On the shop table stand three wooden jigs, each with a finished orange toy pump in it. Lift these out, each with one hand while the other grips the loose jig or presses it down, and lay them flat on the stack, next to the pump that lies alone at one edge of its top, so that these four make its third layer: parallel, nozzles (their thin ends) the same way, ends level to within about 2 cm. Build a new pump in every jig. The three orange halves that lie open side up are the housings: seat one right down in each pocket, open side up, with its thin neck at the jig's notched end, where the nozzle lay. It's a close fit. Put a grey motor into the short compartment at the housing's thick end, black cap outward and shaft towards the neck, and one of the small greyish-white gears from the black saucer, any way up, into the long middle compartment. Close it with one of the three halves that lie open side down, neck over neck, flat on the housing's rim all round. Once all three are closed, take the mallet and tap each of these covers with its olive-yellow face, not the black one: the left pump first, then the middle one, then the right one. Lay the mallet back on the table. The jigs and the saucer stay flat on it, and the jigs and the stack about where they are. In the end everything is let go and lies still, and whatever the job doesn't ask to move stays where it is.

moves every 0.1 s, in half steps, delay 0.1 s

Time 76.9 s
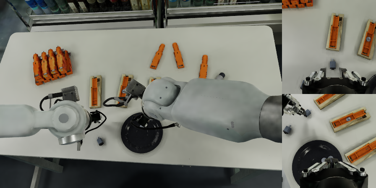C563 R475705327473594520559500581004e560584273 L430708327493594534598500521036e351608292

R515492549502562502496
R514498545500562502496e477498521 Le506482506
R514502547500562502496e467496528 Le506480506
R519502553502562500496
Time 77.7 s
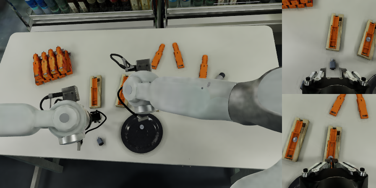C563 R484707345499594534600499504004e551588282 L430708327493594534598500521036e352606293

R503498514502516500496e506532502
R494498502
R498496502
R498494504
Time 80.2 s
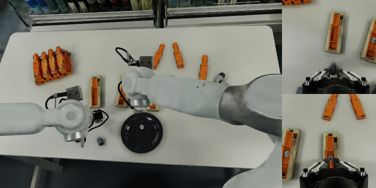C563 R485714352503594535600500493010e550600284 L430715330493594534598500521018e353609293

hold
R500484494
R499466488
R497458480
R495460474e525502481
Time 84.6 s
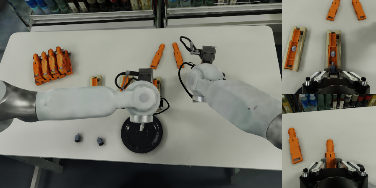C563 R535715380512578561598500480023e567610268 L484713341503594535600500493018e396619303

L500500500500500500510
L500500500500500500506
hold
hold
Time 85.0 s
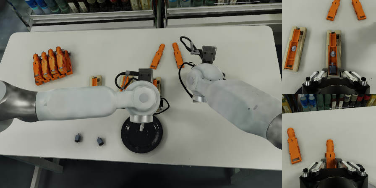C563 R536715379513578561598499480023e567610268 L484713341503594535600500493026e396619303

hold
L500484494
L499466488
L501458478
L499462472
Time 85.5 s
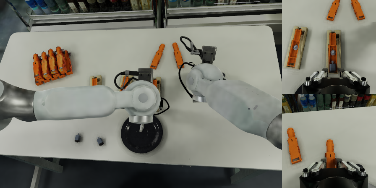C563 R536715379513578561598500480023e567610268 L483709339502594535600500494026e395618303

L501480480
L502492494
hold
hold
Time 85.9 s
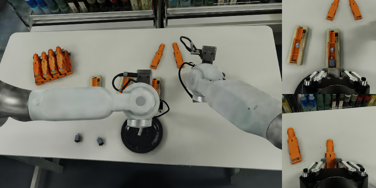C563 R536715379513578561598500480023e567610268 L484705335503594535600500493026e393616303

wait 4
R498480500 L477494485498492500500
R498458498 L457486472494484498500
R467444478502496500490 L423478448492474498505
R438440457 L398472431490464497505
R404454435500492502490 L388484418488462497506
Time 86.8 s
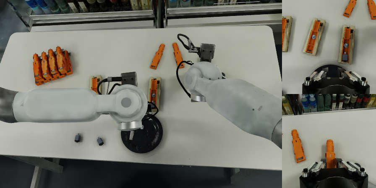C563 R532709376513579560598498481023e569608266 L471702328498595531599499510028e384616302

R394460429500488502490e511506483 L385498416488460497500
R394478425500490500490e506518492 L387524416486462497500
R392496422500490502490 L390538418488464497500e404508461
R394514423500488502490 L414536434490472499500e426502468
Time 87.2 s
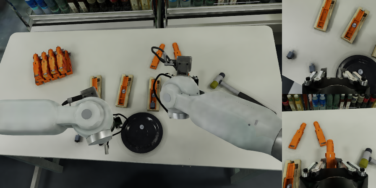C563 R513702361510579561599498486023e570608264 L447703313492597521592499540033e365617297

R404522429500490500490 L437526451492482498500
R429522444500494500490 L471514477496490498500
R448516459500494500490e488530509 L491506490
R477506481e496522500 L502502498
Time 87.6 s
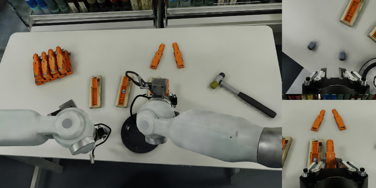C563 R496706349506579561600499491023e566612268 L436707305491598516586500551033e354617292

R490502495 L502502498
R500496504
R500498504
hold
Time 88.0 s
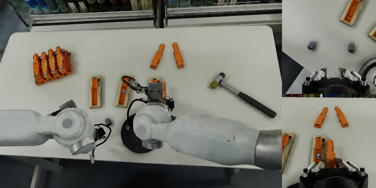C563 R493707347506579561600499493023e566614268 L436708305491598515586500551033e354617292

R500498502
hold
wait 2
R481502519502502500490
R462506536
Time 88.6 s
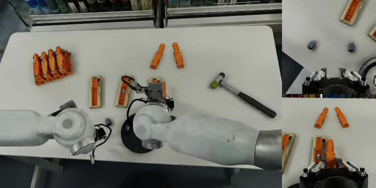C563 R493707347506579562600498492023e565615269 L436708305491598515586500551033e354617292

R458512536
R471516530502502500490
R487516515
R496512504
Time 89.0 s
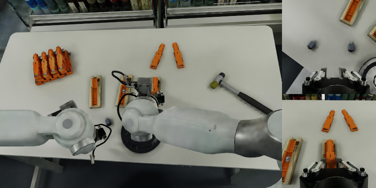C563 R486709354506578563600499492023e559617275 L436708305491598515586500551033e354618292

R502510502
R500510500
R500508498
R500510496e500512496
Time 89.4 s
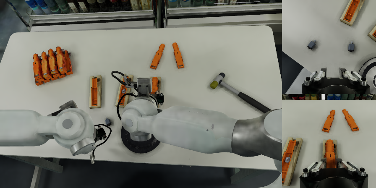C563 R486710354506577563600499491023e558618276 L436708305491598515586500551033e354618292

R500510496e500512496
R500508494
R502506494496500500514
R502506496494500500505
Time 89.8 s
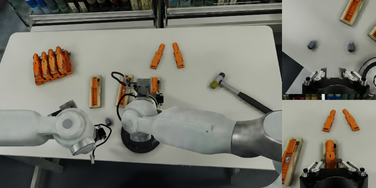C563 R485711354506577563600499491024e558620275 L436708305491598515586500551033e354618292

R498504498
R494498502
R490498501
R492500498
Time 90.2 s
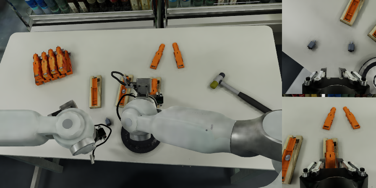C563 R485712354506579561600499492028e557620276 L436708305491598515586500551033e354618292

R494500496
R496500494
R496502496
R496502496
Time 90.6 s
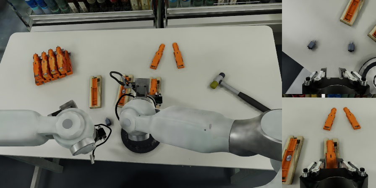C563 R484711354507578562600498491028e557620276 L436708305491598515586500551033e354618292

R502502496498500500505
R506500496498500500505
R503486490
R501472484
R494462460
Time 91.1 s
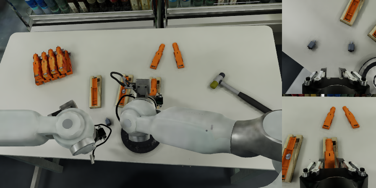C563 R485710352507579561600498491032e558619275 L436708305491598515586500551033e354618292

R493462436
R489474437
R489480450e515500485
R497488474e509502489
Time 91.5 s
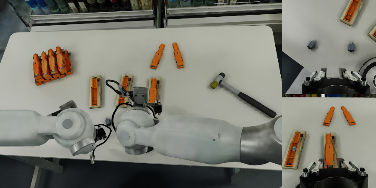C563 R484704342507579561600498491032e561617273 L436708305491598515586500551033e354618292

R497498490
hold
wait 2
R511496517500498500500 L507494518504504502500
R520490537500494500500 L512490535510508503500
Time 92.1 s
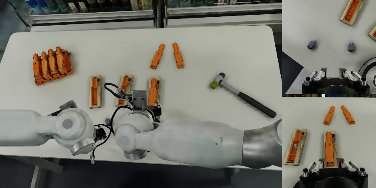C563 R483703340506579561600499492032e562617272 L436708305491598516586500550033e355617293

R542480574500492500505 L519492565516512509500
R553474601502490502505 L524496583519516511500
R568476621504490500506 L522504573516512509500
R570486623502488500500 L513510555512508507500e537472520
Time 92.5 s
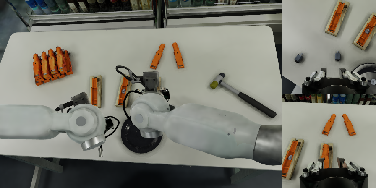C563 R490701355499579561600500501036e565614269 L441707318488595528591499542033e362615297

R573502624502490500500e498506500 L505508528506504506500e525468515
R577516624502492498500e489516511 L495500514
R568536611498492500500 L496498504
R562542605498490500500
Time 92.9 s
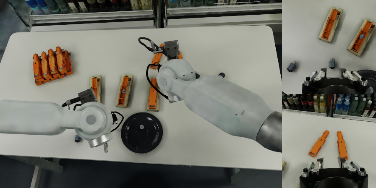C563 R502702379493578562599500511039e565613269 L442708323486594532592500539033e367611299

R554534581500494498500
R545528556500498498500 Le502482504
R521516525 Le502482502
R510506507 L498498504
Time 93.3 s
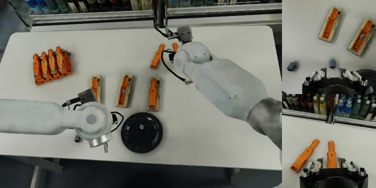C563 R511707394489578561599500516039e560615274 L442708323486594532592500539033e367610299

hold
hold
hold
hold
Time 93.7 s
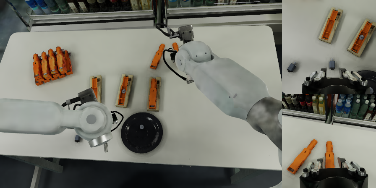C563 R511708394490578561599500516039e559615275 L442708323486594532592500539033e367609300

hold
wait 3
R497516512 L497512510
R495534522 L493524518
R499540516 L491530516
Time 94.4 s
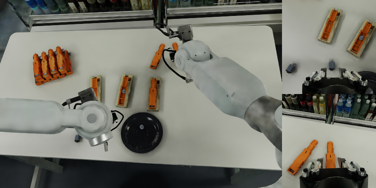C563 R510710396489578561599501517039e558616276 L442709324486594532592500539033e367610300

R506538506 L491530511
R506520502 L494526506
R502508500 L496524500
R500500502500502500472e496488506 L498516498
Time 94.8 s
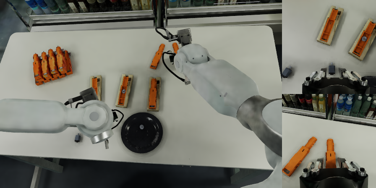C563 R511715397490579561599500516039e555618278 L441714327486594532592500540033e367612299

R500498502500502500472e496488506 L500508496
R502494504502500498481
R502496504502500500487
R500500500500500500487
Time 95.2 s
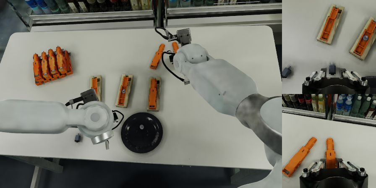C563 R510715397490579561599500516025e555617279 L441715327486594532592500540033e367613299

R500500500500500500487
R500500500 L500500500500502498475
L500500500500502498475
L498500500500500500484
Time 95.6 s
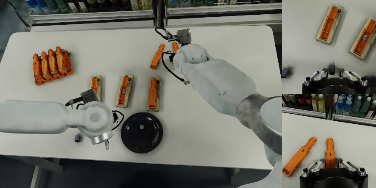C563 R511716397490579561599500516025e555617279 L441716327487594532592500539021e367613299

L500500500500500500492
L500500500500500500492
L500500500500500500492
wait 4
L500478502
L502454504
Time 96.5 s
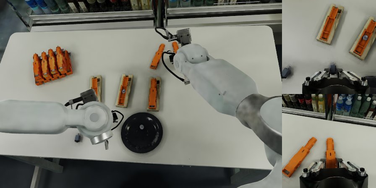C563 R511715397490579561599500516025e555617279 L441715326486594532592500539018e367612299

L524450529502526498490
L541458548502552498490
L541476556502558500490
L541488562502558500490
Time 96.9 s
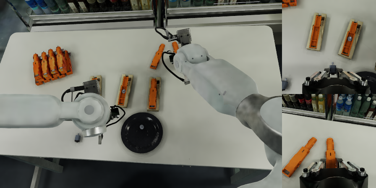C563 R511715397490579561599500516025e555617279 L447708331495594534599500514018e366608299

L529500549500542500490e496502498
L518502537502528500490e496512498
L511504517500514498490
L502500506
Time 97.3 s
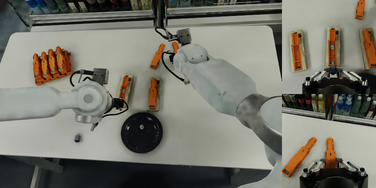C563 R511715397490579561599500516025e555617279 L452707340505594535599500485018e365607299

hold
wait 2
L503502522
L506506542
L504514534
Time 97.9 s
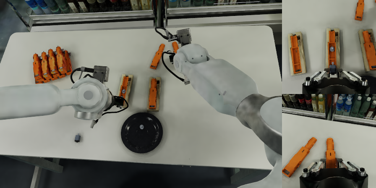C563 R511715397490579561599500516025e555617279 L453708343506594534599499484018e365607299

L501524516
L500526502e504530498
L498524500e502530498
L502514498
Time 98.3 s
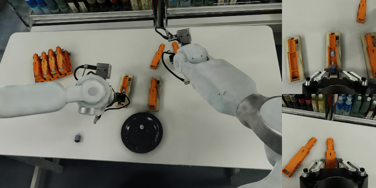C563 R511715397490579561599500516025e555617279 L453712346506594534599499485018e367610299

L500504500
L500500500500498500514
L500500500500498500510
L500500500500500500506
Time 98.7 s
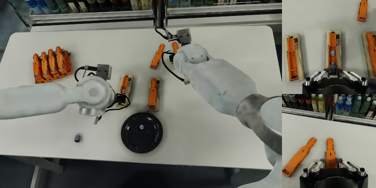C563 R511715397490579561599500516025e555617279 L453713346506594534599499485022e367612299

hold
hold
hold
L500482494
L499466488
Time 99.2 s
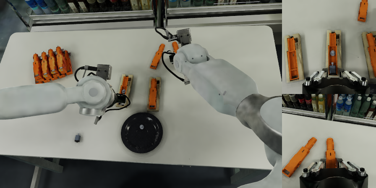C563 R511715397490579561599500516025e555617279 L453713346506594534599499485026e367611299

L499458480
L497462472
L499478480
L502490494
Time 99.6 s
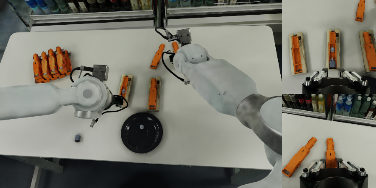C563 R511715397490579561599500516025e555617279 L453706341506594534599499485026e365609299

L498496502
L498498502
hold
hold
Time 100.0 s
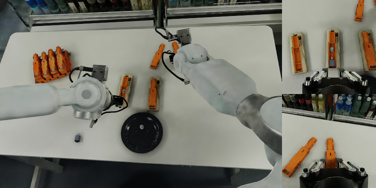C563 R511715397490579561599500516025e555617278 L452706341506594534599499485026e363608298

hold
R498474496 L481494485
R494448494 L462488470500498500500
R454438460500508500490 L433480445500498502505
R416444424500516500490 L414476424500498502505
R376460396500514502490 L401490409500498500506
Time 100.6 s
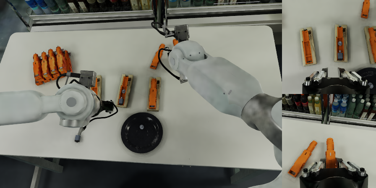C563 R508706392496579561600499509025e557614277 L442702334505594535599500487028e354606293

R374466392500514502490 L397504405500498500500
R376490388498514502490 L399524403498498500500
R372506388498514502490 L405536407498498500500
R378528390496514500490e441562529 L428538424
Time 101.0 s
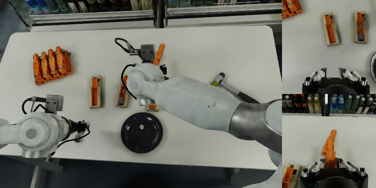C563 R485701372504578562600499494025e554617279 L421703318504593537599500490033e335604280

R386538396496514500490e431570530 L449530441496498500500
R412536418498510502490 L476516469
R435526441498506502490 L493508484
R472514471 L502502496
